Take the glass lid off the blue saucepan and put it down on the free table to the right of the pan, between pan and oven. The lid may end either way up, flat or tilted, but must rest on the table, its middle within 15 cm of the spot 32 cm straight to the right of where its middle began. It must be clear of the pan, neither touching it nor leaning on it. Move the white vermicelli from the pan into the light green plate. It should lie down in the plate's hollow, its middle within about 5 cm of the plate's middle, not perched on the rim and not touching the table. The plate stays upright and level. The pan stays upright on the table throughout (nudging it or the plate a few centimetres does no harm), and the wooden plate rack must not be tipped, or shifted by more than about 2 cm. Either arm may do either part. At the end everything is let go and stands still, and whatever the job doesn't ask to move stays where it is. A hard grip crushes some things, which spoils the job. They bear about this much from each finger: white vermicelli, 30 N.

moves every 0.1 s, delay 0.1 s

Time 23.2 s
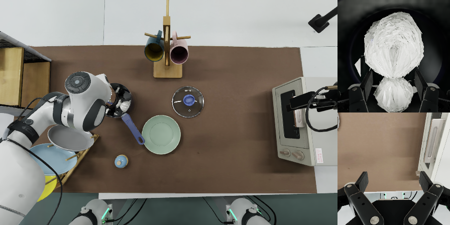C583 R600608268502599487600498498088e600549159 L434681286500600500541500591066e407563181

L500505500
L500503500
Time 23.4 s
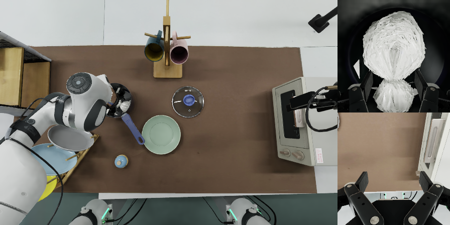C583 R600608268502599487600498498088e600549159 L434682286500600500541500591066e407563182

hold
hold
